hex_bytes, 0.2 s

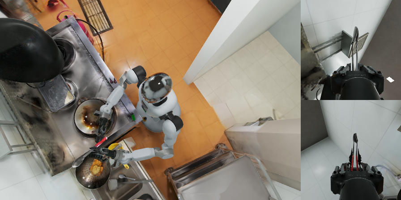R -386 1205 -82, 1 -49 -87, -68 64 -36, 50. L -417 1155 -129, -72 -61 32, 69 -68 26, 24. Camera 1754, 0 98 19, 100 0 0

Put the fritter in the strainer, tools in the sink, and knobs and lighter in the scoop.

7EF7E056C76B7BE758A198AB7CD66E8677CB884FFF
